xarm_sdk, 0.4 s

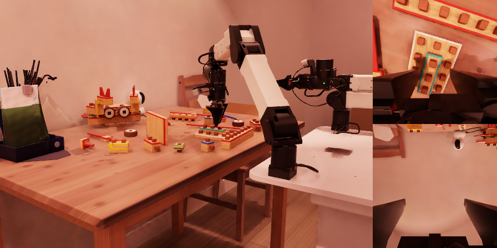R 246 -309 190, 100 -2 -5, 3 100 3, 88. L 363 1 61, -1 0 -100, -35 94 1, 53. Camera -296 1139 334, 56 -80 -21, -82 -58 0
right.set_servo_cartesian([246.1, -309.5, 189.8, 149.8, 86.9, 148.4])
right.set_gripper_position(850)
left.set_servo_cartesian([362.8, 0.8, 61.4, 179.6, -0.5, -159.7])
left.set_gripper_position(512)

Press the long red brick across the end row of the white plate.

right.set_servo_cartesian([246.1, -309.4, 190.0, 149.5, 86.9, 148.1])
left.set_servo_cartesian([340.6, 3.3, 68.7, 179.9, 0.0, -141.2])
left.set_gripper_position(516)
